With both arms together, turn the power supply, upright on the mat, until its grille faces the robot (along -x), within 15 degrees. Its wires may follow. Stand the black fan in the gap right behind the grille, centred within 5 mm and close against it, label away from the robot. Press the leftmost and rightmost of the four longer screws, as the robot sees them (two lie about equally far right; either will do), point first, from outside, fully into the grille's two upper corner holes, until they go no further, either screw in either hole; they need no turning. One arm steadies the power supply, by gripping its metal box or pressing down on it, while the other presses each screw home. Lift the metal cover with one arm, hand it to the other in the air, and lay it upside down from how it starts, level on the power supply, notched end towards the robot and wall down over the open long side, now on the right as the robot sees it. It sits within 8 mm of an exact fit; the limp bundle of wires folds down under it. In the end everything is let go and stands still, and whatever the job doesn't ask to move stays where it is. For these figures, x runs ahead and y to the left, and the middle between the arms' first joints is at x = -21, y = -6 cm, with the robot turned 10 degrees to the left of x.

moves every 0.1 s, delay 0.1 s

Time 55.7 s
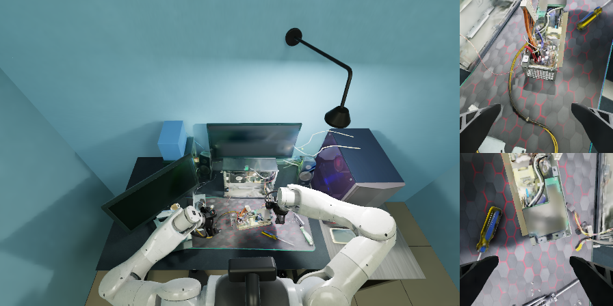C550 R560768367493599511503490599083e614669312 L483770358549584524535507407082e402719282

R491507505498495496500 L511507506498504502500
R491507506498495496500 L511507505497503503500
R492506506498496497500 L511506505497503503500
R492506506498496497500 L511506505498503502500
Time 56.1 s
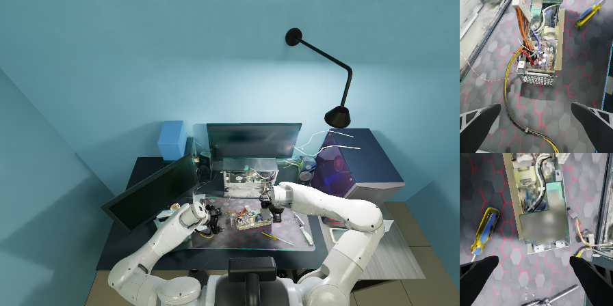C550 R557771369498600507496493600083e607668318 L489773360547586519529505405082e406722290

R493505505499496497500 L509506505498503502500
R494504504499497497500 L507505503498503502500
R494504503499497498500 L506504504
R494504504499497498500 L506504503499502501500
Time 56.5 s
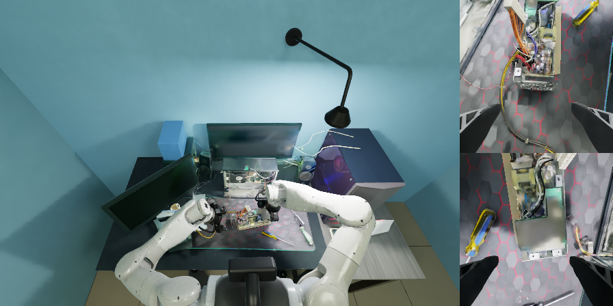C550 R555773371501600506491495599083e602668322 L492774362546588516526504404082e408722294

R495504503499497498500e486496507 L506505502498502502500e504495512
R496503503499498498500e487495506 L506504503e503494512
R498502503499498498500 L505503504499501501500
R497502503 L504503502499502501500
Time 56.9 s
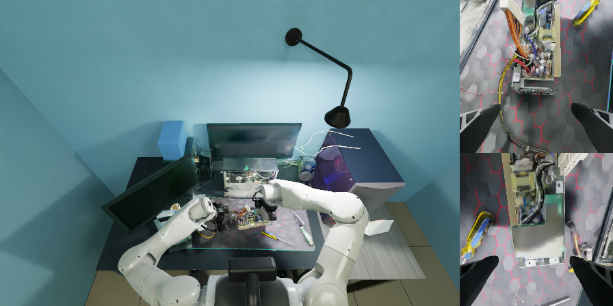C550 R553774372504600504488496599083e598667324 L494776362544589513524502403082e410721298

R497503502499498499500 L504503502
R498503501 L504502502499501501500
R498502502500499498500 L503502501
R498502501499499498500 L503502502499501501500
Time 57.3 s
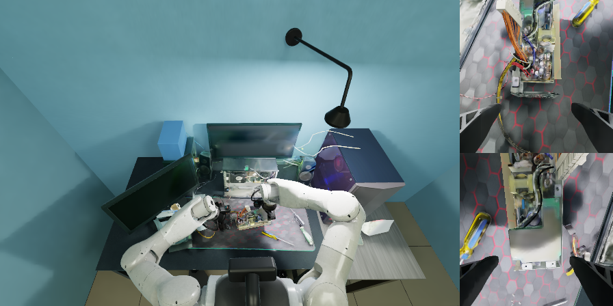C550 R552775373505600503486498599083e595667326 L496776363544589511522502402082e412721301

R498502501 L503503501
R499502502500499499500 L502502501
R499502501 L501502501499501501500
R499502500499499500500 L502502501e501494506
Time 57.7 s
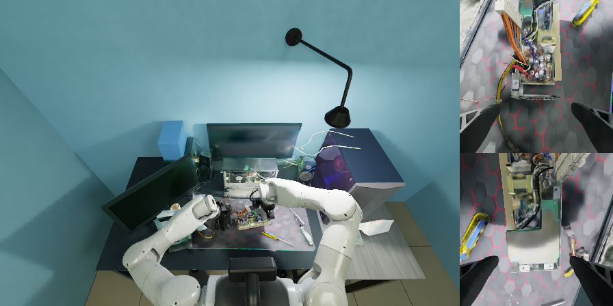C550 R551775373507600503484498599083e593667327 L496777363543590510521501402082e413721302

R499502501499499499500e492496502 L503502501
R499502501e491495502 L501502501
R499501502 L502502501500501501500
R499501502500499499500 L502501501
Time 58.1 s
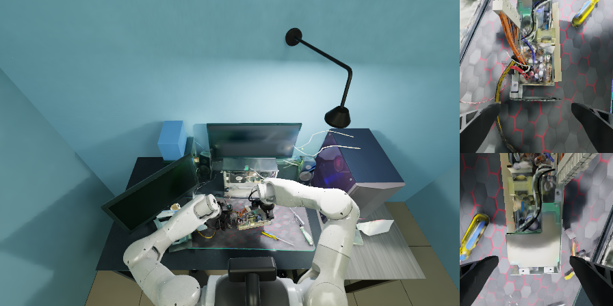C550 R550776374508600502483499599083e591666328 L498777364542590509520501402082e413720304

R498501502 L502501501
R499501501 L502502501499501501500
R499502501499499500500 L503502501e502494506
R499502500 L502501501
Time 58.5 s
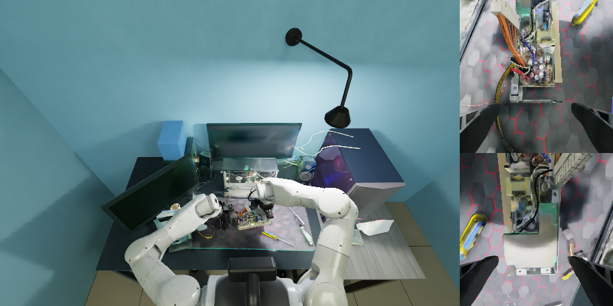C550 R550776374508600502482500598083e590666328 L499778364542591508519500402082e414719305

hold
hold
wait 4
R500504500 L501505500
R500507500 L503508501
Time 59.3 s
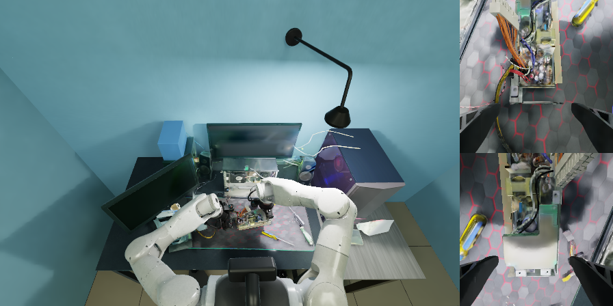C550 R550777374508600501482500598083e589667329 L499778365541591509519501402082e414719306

R500508500 L504510500
R500507500 L504509500
R501506500 L503508500
R501506500 L503507500
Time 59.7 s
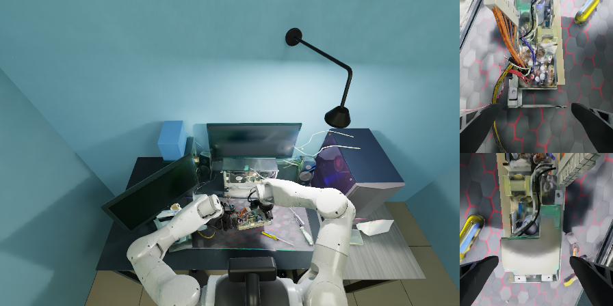C550 R550780374508600501482500598083e588668329 L500782365541591508519500402082e416720306

R500505500500499499500e494498502 L503506500
R500505500e493497502 L503506500
R500503501 L503505500e501497503
R501503501 L502505500e500496503
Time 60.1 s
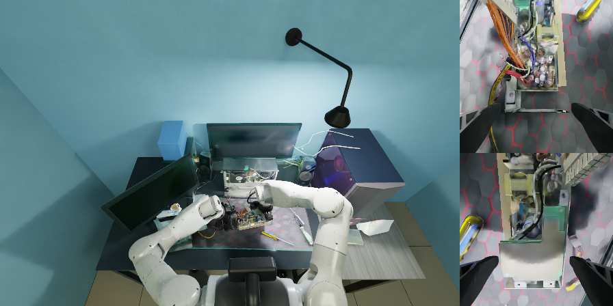C550 R550782374509600501481501598083e587669330 L501784365542591508519500402082e416721306

R500503500 L501503501
R500503500 L501503500
R500503501 L502503500
R500503501 L502504500
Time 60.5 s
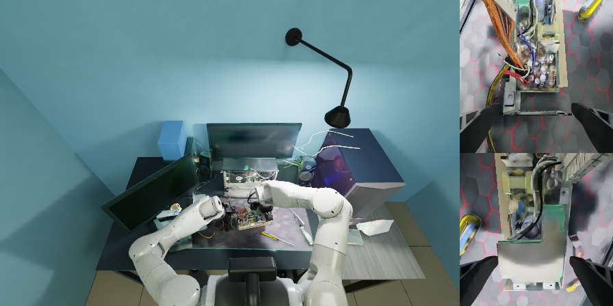C550 R550783374509600501481501598083e586669330 L501785365541591508519500402082e417720307

R500503500e495496501 L502503500
R500502500e494495500 L502503500
R501501501 L502503499
L501503499e499495503
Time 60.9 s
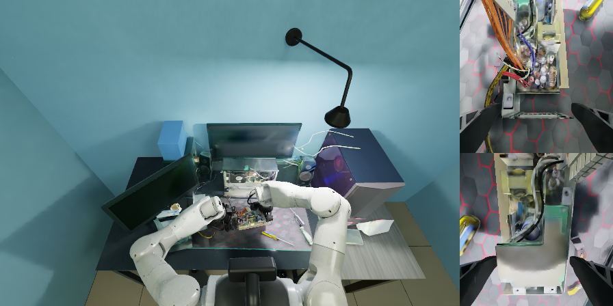C550 R550784374509600501481501598083e585669331 L502786365541591508519500402082e417720307

R500501501 L501503500e499494504
R500502500 L500502501
R500503500 L501502500
R499503500 L502502500
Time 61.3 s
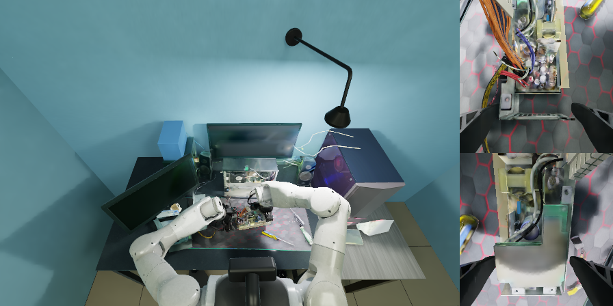C550 R550784374509600501481500598083e585669331 L502787365541591508519500402082e417719308

R499502500e494496501 L502503500
R500501500e494495500 L502503499
R501500502 L501502499
hold
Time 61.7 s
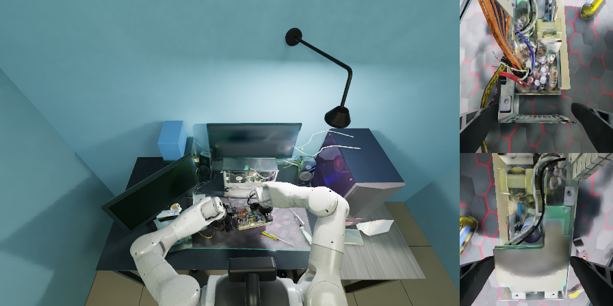C550 R550785374509600501481501598083e583668331 L502788365541591508519500402082e417720308

hold
hold
hold
R500500500501500500460 L501501500500500500460
R500500500501500500460 L500500500500500500460
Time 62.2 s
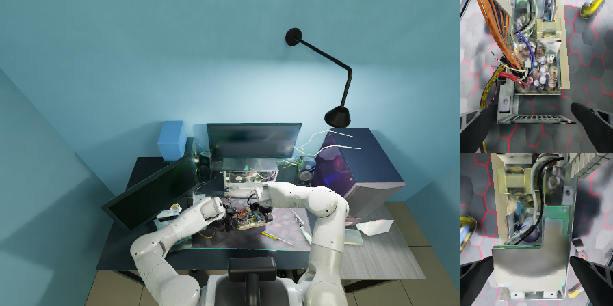C550 R550785374509600502481500598070e583668331 L503788365541591508519500402070e417720308

R501499499500500500460 L500500500500500500460
R501500499500500500460 L500500500499500500460
R500500500500500500460 L500500500499500500460
R500500500500500500460 L499500500500500500460
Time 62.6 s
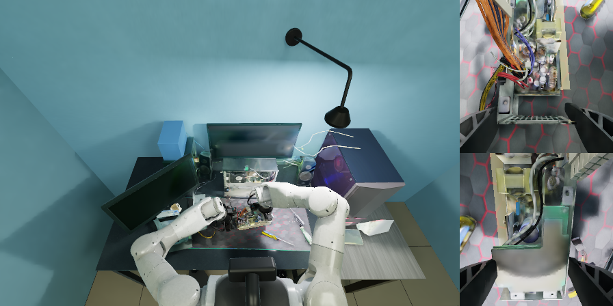C550 R550785374509600502481500598068e583668331 L503788365541591508519500402067e417720307

R498499504500494500490 L500500494500494500490
R496499507500489500490 L500499489500488500490
R495499508500488500490 L500499488500488500490
R494499508500488500490 L501499488500488500490
